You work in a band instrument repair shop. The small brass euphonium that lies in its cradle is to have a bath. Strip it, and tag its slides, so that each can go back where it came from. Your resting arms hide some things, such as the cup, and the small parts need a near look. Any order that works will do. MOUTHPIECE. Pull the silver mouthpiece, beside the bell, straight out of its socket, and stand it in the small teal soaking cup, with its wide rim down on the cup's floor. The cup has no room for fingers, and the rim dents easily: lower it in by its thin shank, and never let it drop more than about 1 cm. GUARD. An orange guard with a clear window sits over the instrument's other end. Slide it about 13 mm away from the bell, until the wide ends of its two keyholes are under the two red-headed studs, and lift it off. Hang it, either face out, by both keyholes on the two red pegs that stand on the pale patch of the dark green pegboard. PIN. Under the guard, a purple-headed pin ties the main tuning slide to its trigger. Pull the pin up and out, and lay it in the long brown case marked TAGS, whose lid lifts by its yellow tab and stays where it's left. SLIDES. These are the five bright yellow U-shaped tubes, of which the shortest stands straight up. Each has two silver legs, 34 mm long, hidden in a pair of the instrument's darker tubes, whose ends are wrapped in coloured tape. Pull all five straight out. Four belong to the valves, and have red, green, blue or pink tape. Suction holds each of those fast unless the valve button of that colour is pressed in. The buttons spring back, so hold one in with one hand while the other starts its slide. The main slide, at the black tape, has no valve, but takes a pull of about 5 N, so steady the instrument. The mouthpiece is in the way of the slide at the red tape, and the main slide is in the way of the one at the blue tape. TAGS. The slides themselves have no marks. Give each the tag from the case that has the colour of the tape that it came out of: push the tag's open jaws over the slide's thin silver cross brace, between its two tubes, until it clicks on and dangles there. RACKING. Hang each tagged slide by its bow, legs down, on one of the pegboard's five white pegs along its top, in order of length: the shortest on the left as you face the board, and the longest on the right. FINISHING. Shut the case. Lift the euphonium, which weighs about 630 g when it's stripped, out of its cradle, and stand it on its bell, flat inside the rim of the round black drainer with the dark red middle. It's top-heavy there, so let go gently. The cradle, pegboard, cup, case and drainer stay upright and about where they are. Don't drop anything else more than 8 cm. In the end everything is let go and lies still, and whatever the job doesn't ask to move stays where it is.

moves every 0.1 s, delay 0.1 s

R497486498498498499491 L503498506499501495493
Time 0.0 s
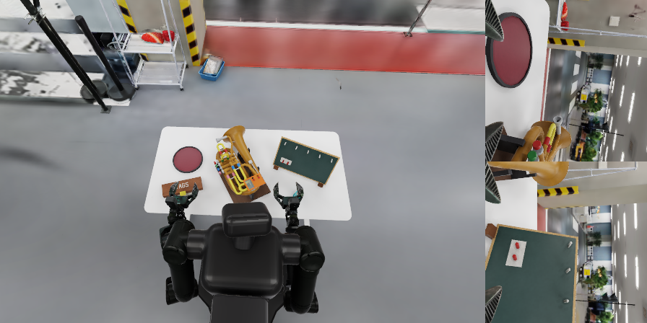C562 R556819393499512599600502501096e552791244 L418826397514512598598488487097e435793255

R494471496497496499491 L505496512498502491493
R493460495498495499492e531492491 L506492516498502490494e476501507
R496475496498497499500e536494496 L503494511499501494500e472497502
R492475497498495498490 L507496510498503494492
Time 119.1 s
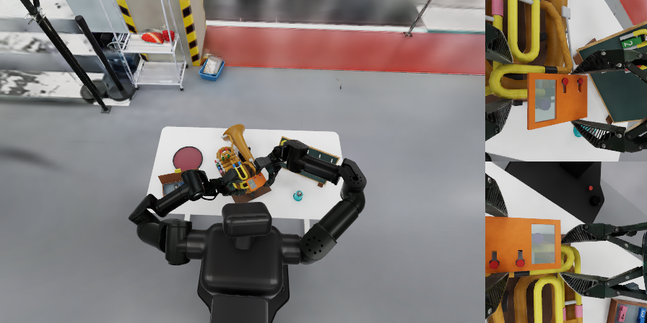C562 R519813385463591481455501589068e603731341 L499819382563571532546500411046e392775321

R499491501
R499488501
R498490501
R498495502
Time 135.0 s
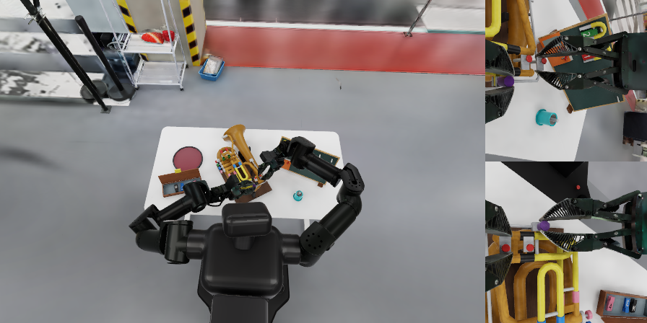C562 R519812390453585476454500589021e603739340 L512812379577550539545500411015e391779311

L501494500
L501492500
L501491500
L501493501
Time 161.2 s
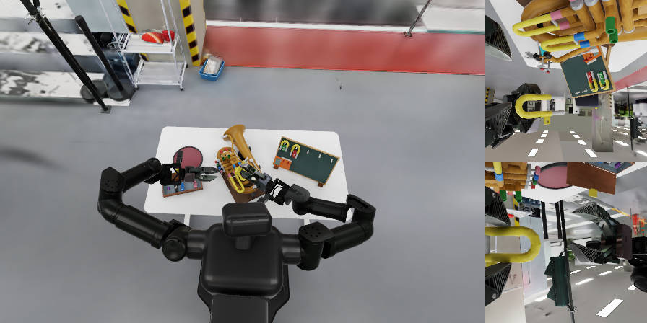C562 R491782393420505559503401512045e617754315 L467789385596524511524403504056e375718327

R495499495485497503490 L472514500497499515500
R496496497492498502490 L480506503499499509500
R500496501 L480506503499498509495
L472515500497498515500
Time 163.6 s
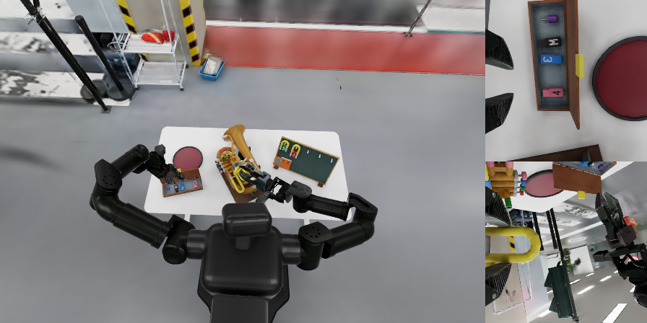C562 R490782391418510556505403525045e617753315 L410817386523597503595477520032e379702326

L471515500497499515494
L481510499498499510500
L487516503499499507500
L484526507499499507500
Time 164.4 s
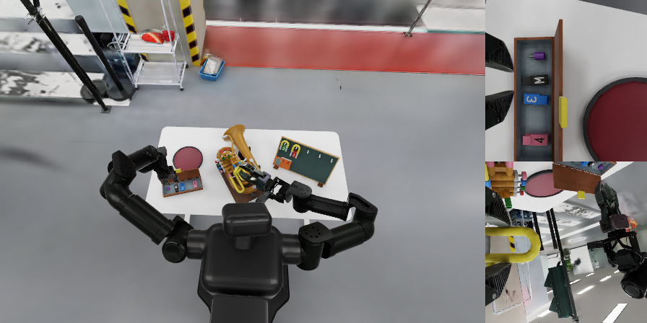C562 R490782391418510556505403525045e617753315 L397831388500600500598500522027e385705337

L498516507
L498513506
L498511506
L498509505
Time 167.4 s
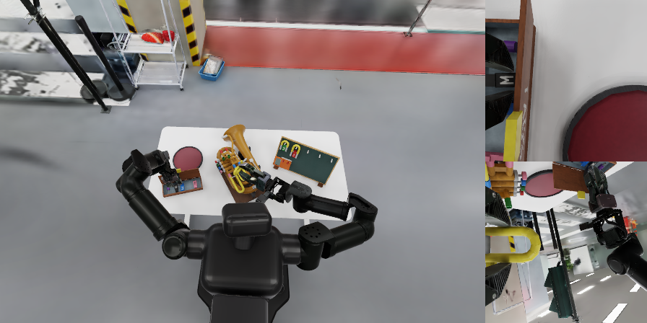C562 R490782391418510556505403525045e617753315 L396850393500600500596500528027e392718347

L500502500500500500481e497504498
L500500500500500500487e496503497
L500500499500499500489
L500500499500499500489
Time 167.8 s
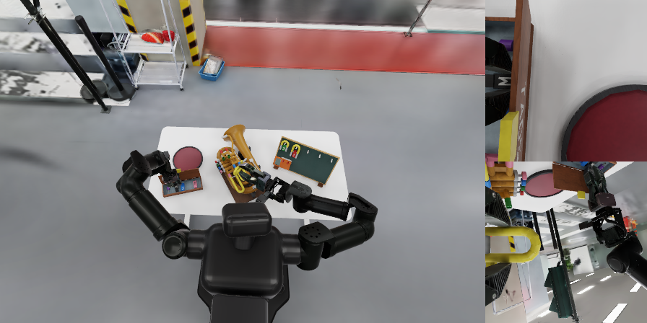C562 R490782391418510556505403525045e617753315 L396851394499600500596501528020e391719347

L500500499500500499489
hold
hold
hold
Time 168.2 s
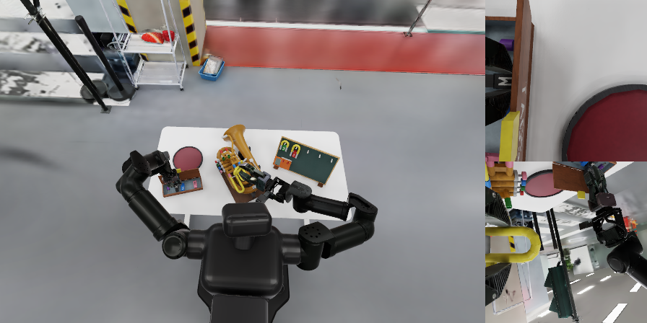C562 R490782391418510556505403525045e617753315 L396851394500600500596500528019e390718346

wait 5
L500485500
L500470500
L501455498
L501447493
L507444491502499497490
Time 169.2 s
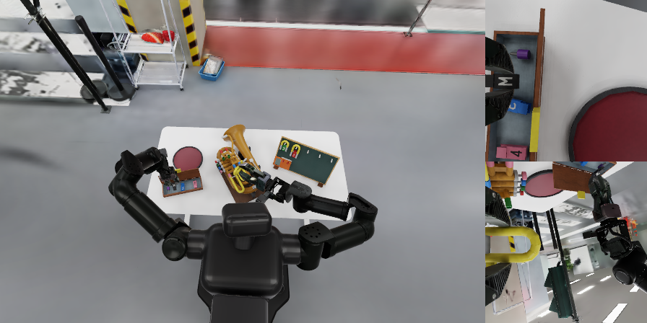C562 R490782391418510556505403525045e617753315 L395838391499600499596501528019e386712340

L514444491503498495490
L528456491506497490490e473494454
L540467493508495485490e470510450
L543477493507495484490
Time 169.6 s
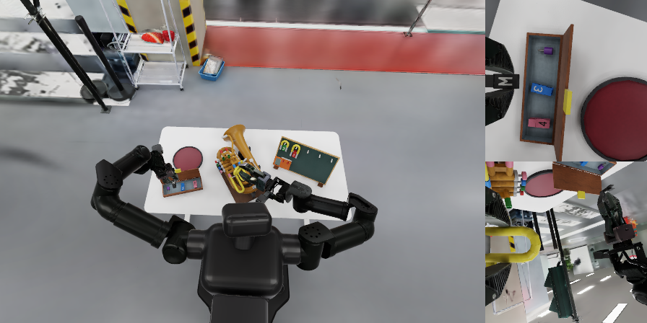C562 R490782391418510556505403525045e617753315 L403819386509599504594490531019e377705325

L538481497508496486490
L530486497506497489490
L530486496506497488490
L532484497506496487490
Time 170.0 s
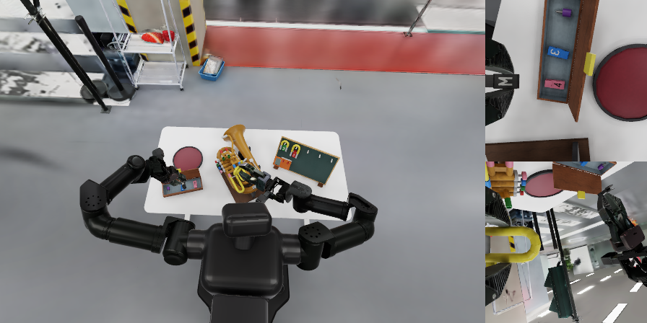C562 R490782391418510556505403525045e617753315 L417813383528595513589470535019e369712311

L531486497506496489490
L529484499506496489490
L530484497506496488490e502482489
L525488497504497490490
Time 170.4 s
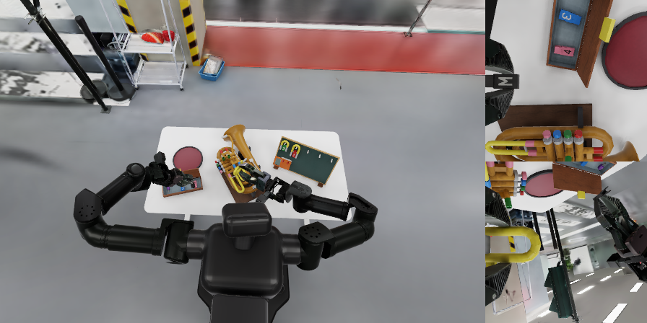C562 R490782391418510556505403525045e617753315 L430807382544587522579451537019e367713303

L526489501504497490490
L530487507505496488490
L526490504504498490490
L525491509504498489490
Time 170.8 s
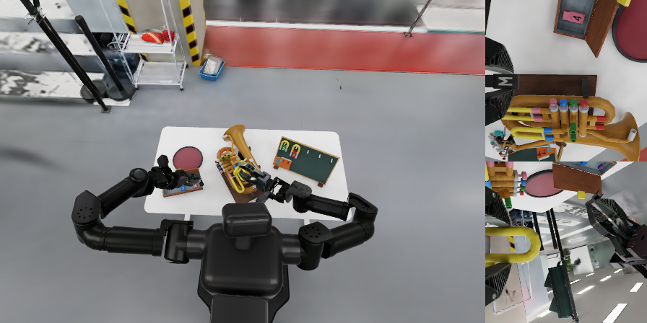C562 R490782391418510556505403525045e617753315 L442802383556578529568437536019e367712301

L528490515504497487490
L525491515504497489490
L523491519504497489490
L525491522504498488490
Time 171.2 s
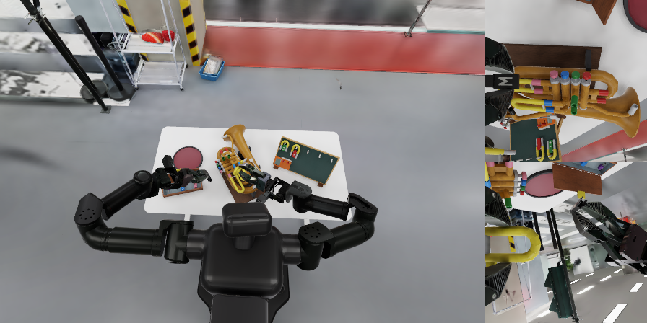C562 R490782391418510556505403525045e617753315 L452798388567566535556425535019e366721302

L524492524504498488490
L523492524503498487490
L524491525503498487490
L524490526504498488490
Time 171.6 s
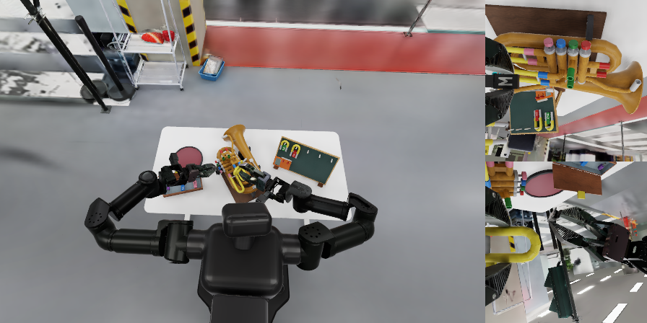C562 R490782391418510556505403525045e617753315 L463795397576551540540415533019e368739304

L524489526504498488490
L524490526504498487490
L524491525504498488490
L527490521503498488490
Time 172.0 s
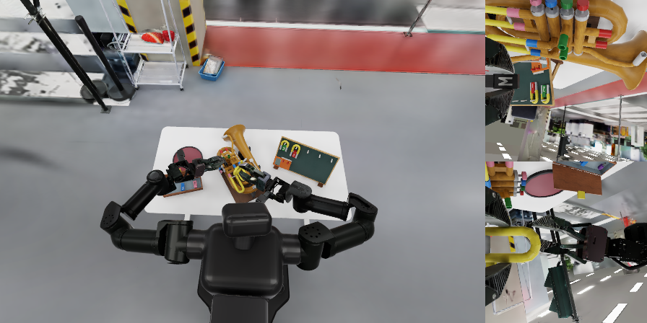C562 R490782391418510556505403525045e617753315 L473791407583535544523407529019e374756309

L530489517503498487490
L528490514503498488490e522531507
L520493501502499494490e512518499
L513494490
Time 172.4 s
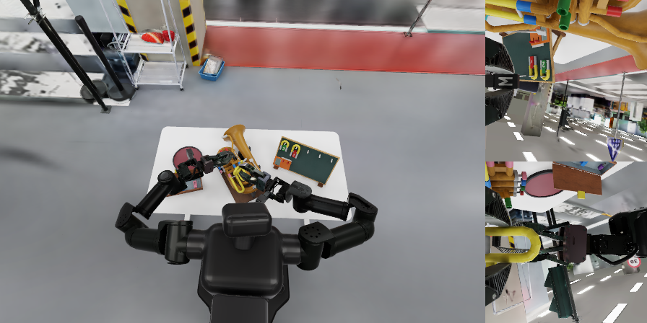C562 R490782391418510556505403525046e617753315 L485788412586519547508404526019e382768312

L510495487
L508497488
L506498491
L504498493
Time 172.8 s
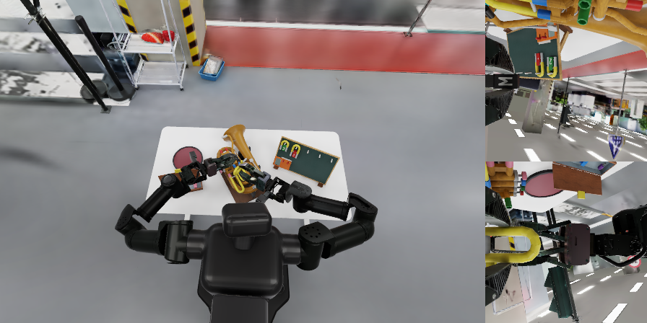C562 R490782391418510556505403525046e617753315 L489786407586518547507404525019e381769310

L503498494
L503498495500499499490
L504498495
L504499494
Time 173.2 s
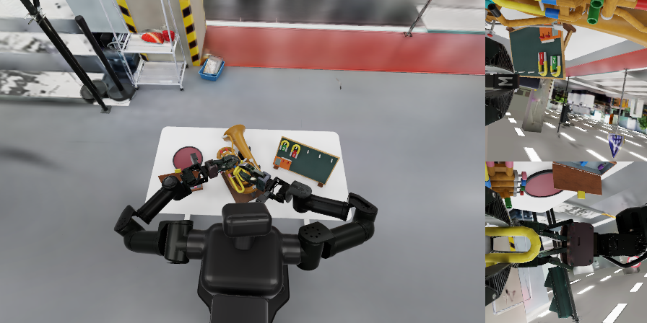C562 R490782391418510556505403525046e617753315 L490785405586518547506404526019e381769308

L502499497
hold
hold
hold
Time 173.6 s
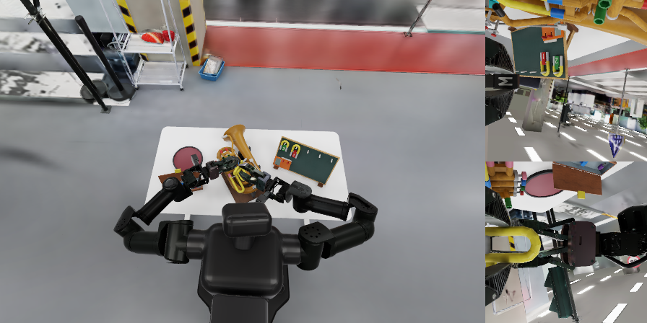C562 R490782391418510556505403525046e617753315 L491785404586518547506404526019e381769307

hold
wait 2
L500499498
L500498497
L502498494
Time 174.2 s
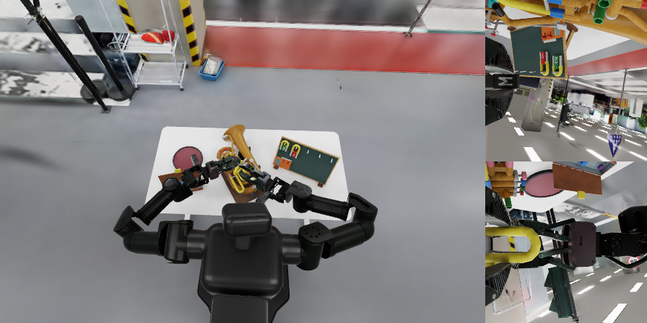C562 R490782391418510556505403525046e617753315 L491785403586518548506403525019e380769307

L504498492
L504499493
L503499494
L505499493
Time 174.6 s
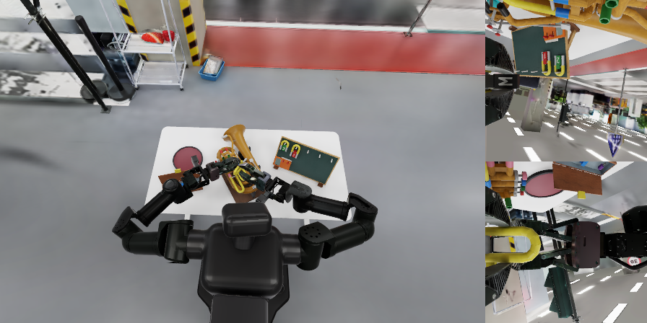C562 R490782391418510556505403525046e617753315 L492784401586518548506403526019e380768306

L506499492
L503500495
L502500496
L503500496
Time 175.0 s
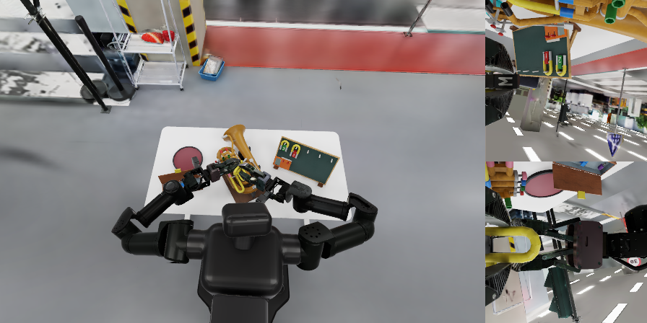C562 R490782391418510556505403525046e617753315 L493784400586518549506403525019e379768305

L502500498
L501500499
hold
hold
hold
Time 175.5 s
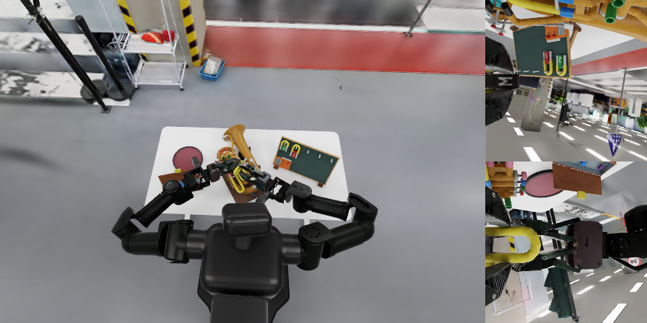C562 R490782391418510556505403525046e617753315 L493784400586518548506403525020e379768305

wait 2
L501501499500501500514
L501501499500500500514
L500500500500500500511
L499500501500500500505
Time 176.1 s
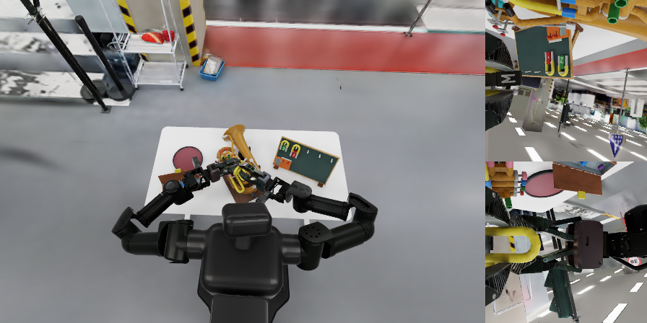C562 R490782391418510556505403525046e617753315 L493784399586518547506403525029e379768305

hold
hold
hold
L486501505
L472502510
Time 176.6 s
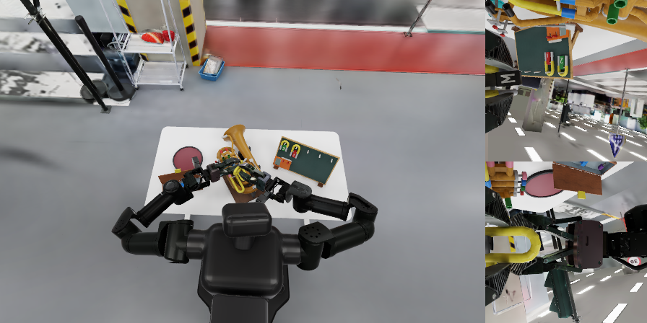C562 R490782391418510556505403525046e617753315 L492784399587517547506403526032e379767305

L465511512504499508500
L467519508507500515500
L481512503504501510500
R511502502497506505490 L482513503505500510500
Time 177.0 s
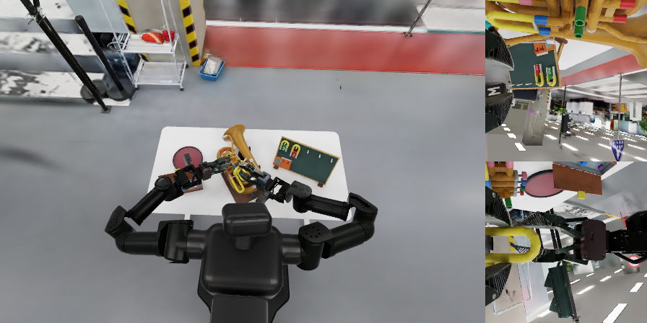C562 R490782391418510556505403525046e618753315 L481788403584524548517403520032e375761305

R523503505494512510490 L477518503507501514500
R528508504493513512490 L472522503508501517500
R528507504493513512490 L471522503508501517500
R529508505493514511490 L483512502520508521500
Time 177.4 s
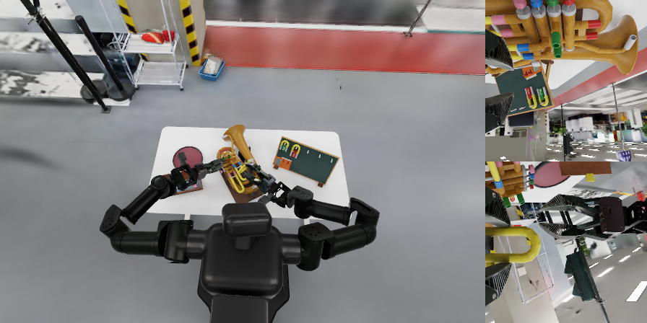C562 R499782394427502568524407529045e619754310 L471796405579536550536407509032e372756305

R528505504493514511490 L495503501532516525500
R527506504493513511490 L501498499536519525500e499498500
R527506505493513511490 L501499499535519525500e499498498
R528507505493514511490 L502499498535518524500
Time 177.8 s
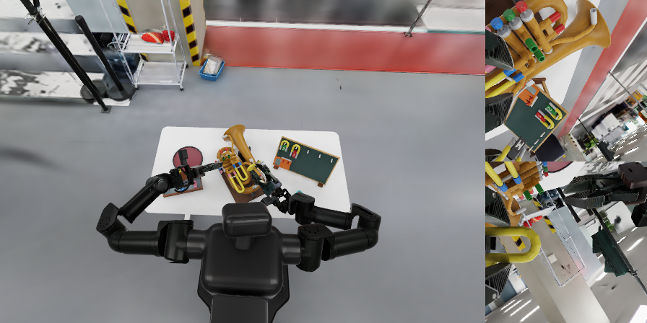C562 R511784396442498581546416531045e620755306 L468798405577539551562433458032e371752305

R528505504494513512490 L502498499536518524500
R527505504493513512490 L502501497535519525500
R529506506493514511490 L501501497534519525500
R527505505494513511490e500507490 L501501497534518525500
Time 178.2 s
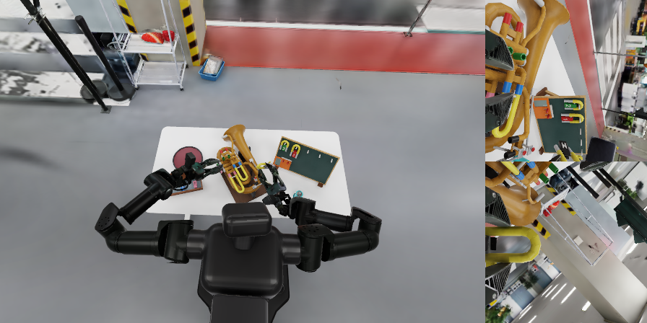C562 R523786398460497592566429526045e621756303 L468798406577538551558492419032e370751304

R527505505494513512490e500507490 L501501497535518525500
R528505505493514512490 L492510498522513521500
R527505505494513512490 L480519500508506516500
R527503505494513512490 L475519503505504515495
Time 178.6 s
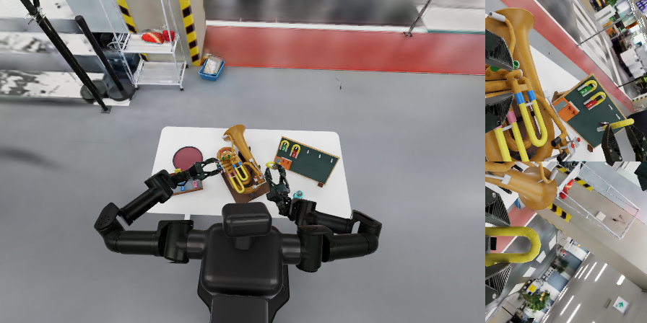C562 R535788400480501598581444517045e620758300 L466800405575542551534541416032e370749304

R528506505493514511490 L475519503505504516495
R527503505494513512490 L475519503506504515492
R526503505494513512490 L475520503506504515494
R526504506495513510490 L488527504503502511500
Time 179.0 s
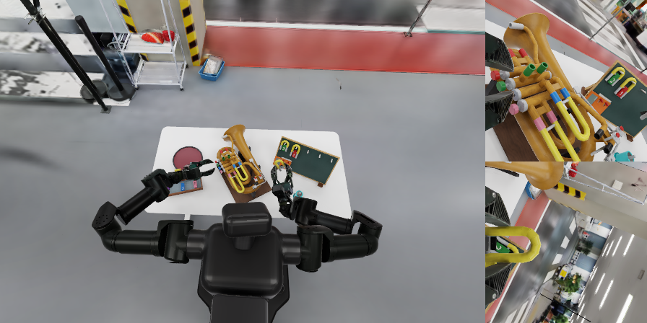C562 R547791402499508600592461504045e620758299 L456808407567553551518555419026e369747304

R523503505495511510490 L502531507501501506500
R518503503496508508490 L508527506500501503500e512533502
R521502504496510508490 L504513503e507518500
R527506505494513510490e499505496 L500502501
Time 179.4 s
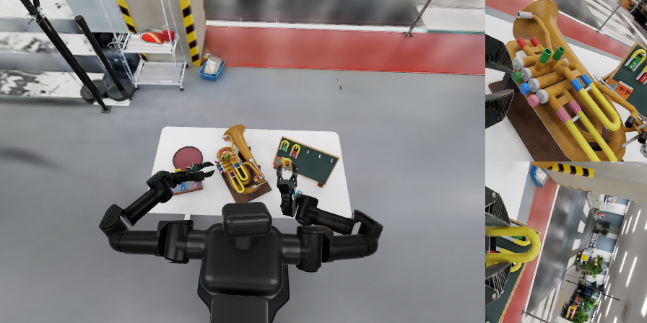C562 R556792403513516598596474492045e620759299 L456819409564558551511558420024e372755305

R528504506494514511490e498505496
R529504506494514512490
R528503506495513512490
R529503506495514511490
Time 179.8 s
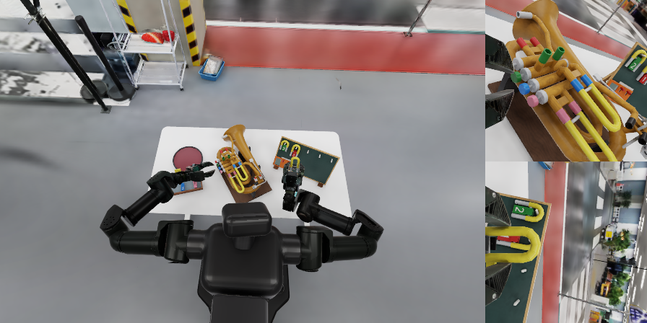C562 R567795405528528592596489474045e620760299 L456819410563558551512559420024e372756305

R528510511495512509490
R524515517497509508490
R520515516497507506490
R513514514498504502490e494512500
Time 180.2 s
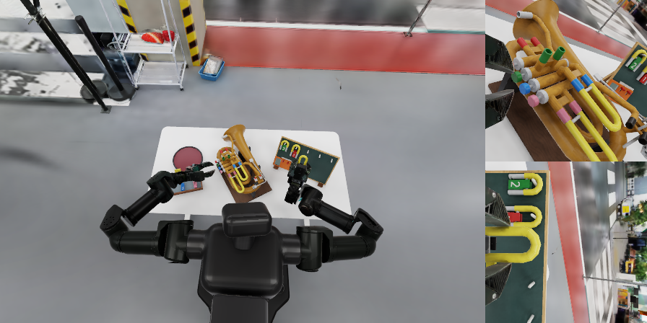C562 R578800409537539585592500460045e619761300 L456819410563558551512559420024e372755305

R507512514e493513499
R506515510
R505512508
R504509507
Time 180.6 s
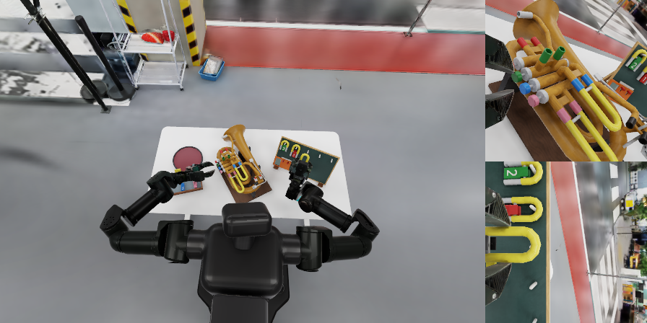C562 R581805414538540583591500458045e617764301 L455819410563558551512559420024e372755305

R503507505
R502506505
R502505505
R502506505
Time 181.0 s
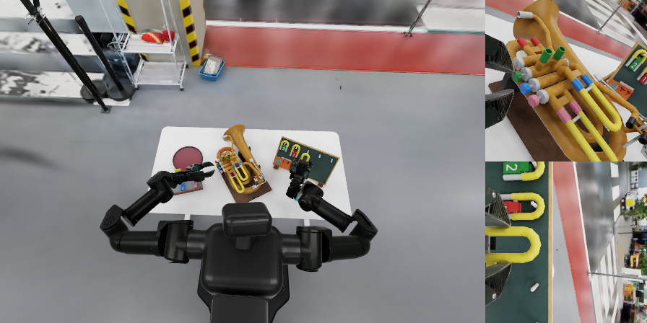C562 R582808417539540583591500458045e616766301 L455819410563558551512559420024e372755305

R502505505
R502504503
hold
hold
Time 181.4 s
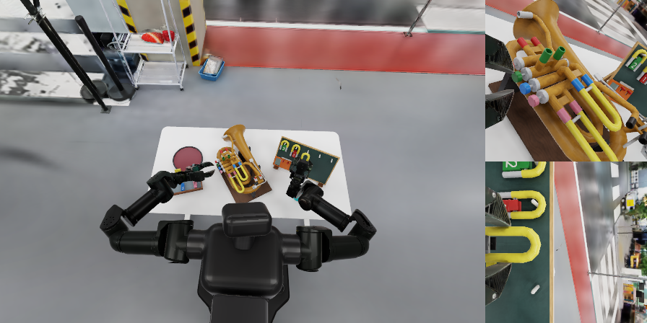C562 R583809418539540583591500458045e615767302 L455819410563558551512559420024e372755305

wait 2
R505502507
R508503513499501500490
R509502512
R506501511
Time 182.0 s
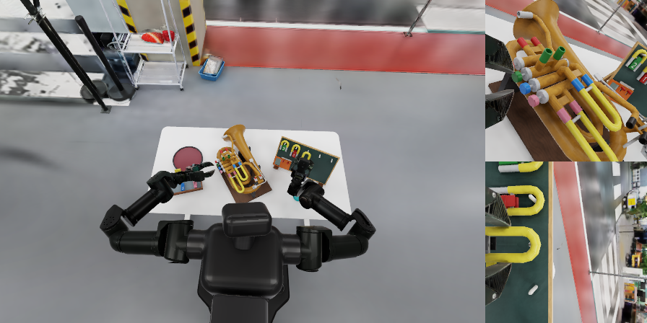C562 R585811421539540583590500457045e615767303 L455819410563558551512559420024e372755305

R505504509
R504503508
R503502507
R501501504
